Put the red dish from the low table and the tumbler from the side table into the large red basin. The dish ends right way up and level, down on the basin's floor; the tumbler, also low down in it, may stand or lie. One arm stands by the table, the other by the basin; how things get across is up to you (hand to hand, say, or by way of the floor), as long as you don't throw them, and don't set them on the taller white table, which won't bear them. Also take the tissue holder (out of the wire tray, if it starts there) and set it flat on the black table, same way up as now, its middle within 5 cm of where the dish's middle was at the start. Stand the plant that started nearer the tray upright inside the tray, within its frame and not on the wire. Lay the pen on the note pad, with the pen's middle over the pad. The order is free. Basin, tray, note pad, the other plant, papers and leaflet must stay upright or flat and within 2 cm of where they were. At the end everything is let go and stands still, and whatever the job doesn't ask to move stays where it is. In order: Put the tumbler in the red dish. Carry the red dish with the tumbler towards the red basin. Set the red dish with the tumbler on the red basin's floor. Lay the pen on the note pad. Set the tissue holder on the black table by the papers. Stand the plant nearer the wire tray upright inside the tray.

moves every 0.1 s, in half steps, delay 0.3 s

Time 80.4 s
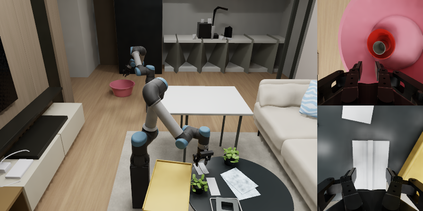C526 R576794597500600501403500478056 L359839999451586484582552523026

hold
R510496482498504500500
R534490434498510500500
R561484364500520500500
R573482294502528500500
R567482244502534502500
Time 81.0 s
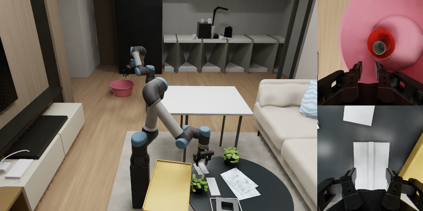C526 R578793593500600500402500480056 L359839999451586484582552523026

R545486216500538502500
R519490214500536502500
R491498238500534500500
R477502288502526502500
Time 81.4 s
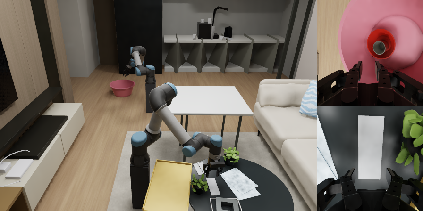C526 R591788550500600500400500500056 L359839999451586484582552523026

R475508366502518502500
R486508442502506502500
R494510488
R498508500
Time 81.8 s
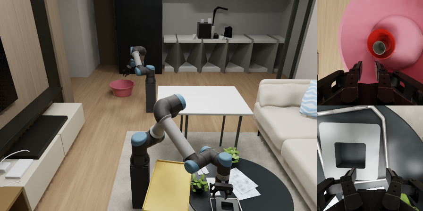C526 R589787508500600500402500518056 L359839999451586484582552523026

R498508500
R498508500
R500506500
hold
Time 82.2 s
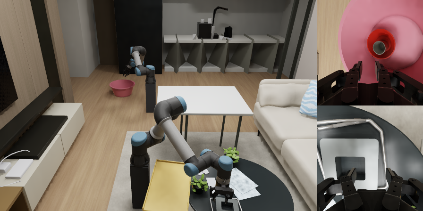C526 R588787507500600500402500518056 L359839999451586484582552523026

hold
hold
hold
R498512500
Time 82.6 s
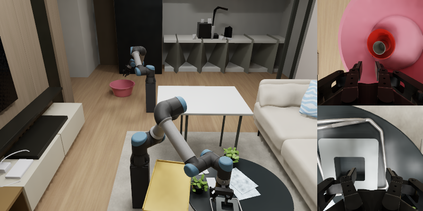C526 R588788507500600500402500518056 L359839999451586484582552523026

R498524500
R498532500
R500528500
R500528500
R500530500
R498534502
